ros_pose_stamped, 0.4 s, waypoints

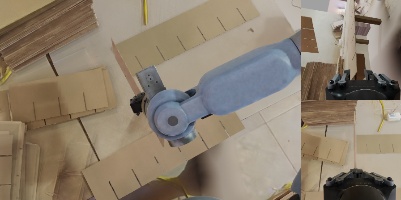R 434 -89 286, 47 -1 -88, -1 -100 0, 2. L 236 154 5, 78 -60 -16, -20 0 -98, 35. Camera 122 49 1292, 27 -14 -95, -47 -88 0
right_pose: {position: {x: 0.4337, y: -0.0887, z: 0.2862}, orientation: {x: 0.970, y: -0.004, z: 0.244, w: 0.002}}
right_gripper: {position: 0.0016}
left_pose: {position: {x: 0.2360, y: 0.1542, z: 0.0050}, orientation: {x: -0.378, y: 0.662, z: -0.596, w: 0.251}}
left_gripper: {position: 0.0347}

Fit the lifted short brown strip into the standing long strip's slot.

right_pose: {position: {x: 0.4338, y: -0.0887, z: 0.2863}, orientation: {x: 0.970, y: -0.004, z: 0.244, w: 0.002}}
right_gripper: {position: 0.0000}
left_pose: {position: {x: 0.2593, y: 0.1371, z: 0.0029}, orientation: {x: -0.377, y: 0.661, z: -0.598, w: 0.253}}
left_gripper: {position: 0.0336}
